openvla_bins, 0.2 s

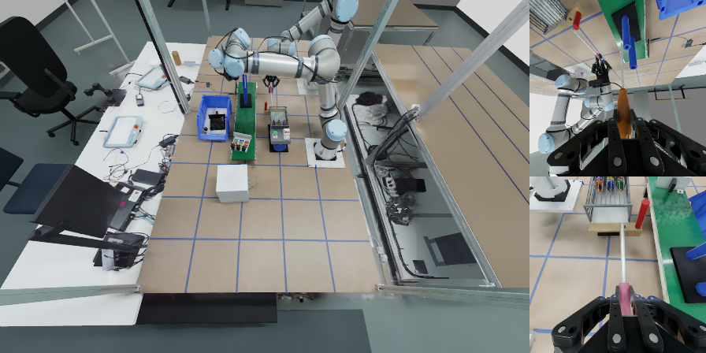R 47 -659 1411, -2 83 56, -100 2 -6, 20. L -125 -679 1054, 29 -53 80, -94 -32 13, 27. Camera 1032, 5 -49 -87

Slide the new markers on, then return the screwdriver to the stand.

128 128 128 128 128 128 1 128 129 128 128 128 128 0
